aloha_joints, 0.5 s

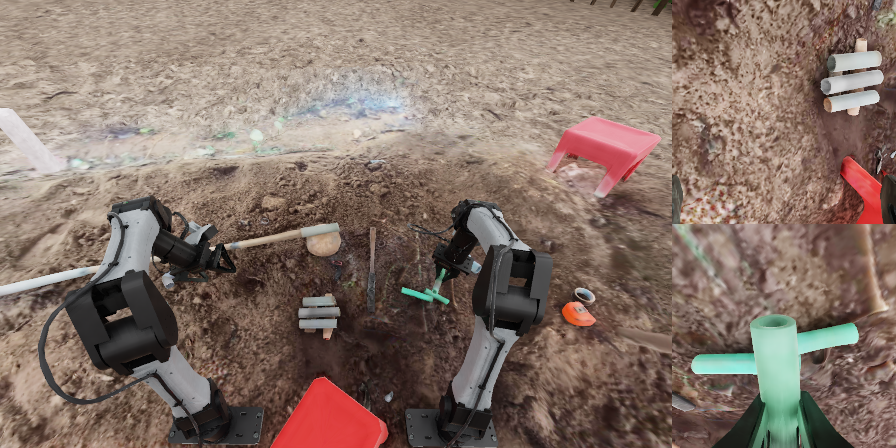R joints -10 118 96 -77 -7 21, 355 -307 107, -13 15 -98, -53 -85 -6, 16. L joints 23 101 90 -88 29 25, 298 302 201, 7 -50 -86, -3 -86 50, 96. Camera -90 8 835, 66 -1 -75, 1 -100 2
[0.397, 1.766, 1.577, -1.535, 0.508, 0.444, 0.98, -0.172, 2.057, 1.683, -1.350, -0.124, 0.365, 0.16]

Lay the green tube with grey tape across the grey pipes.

[0.397, 1.766, 1.577, -1.535, 0.508, 0.444, 0.98, 0.059, 1.920, 1.528, -1.255, -0.100, 0.482, 0.09]
